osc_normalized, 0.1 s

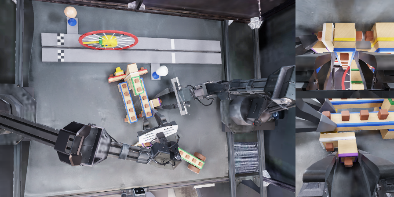R 40 -83 18, -22 85 -48, 97 24 -1, 31. L -3 -33 51, 69 18 -70, -25 97 0, 31. Camera -4 197 870, 7 -27 -96, -2 -96 27

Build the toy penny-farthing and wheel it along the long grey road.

[-0.002, 0.003, 0.001, 0.000, 0.000, 0.000, 1.00, 0.000, -0.003, 0.001, 0.000, 0.000, 0.000, 1.00]
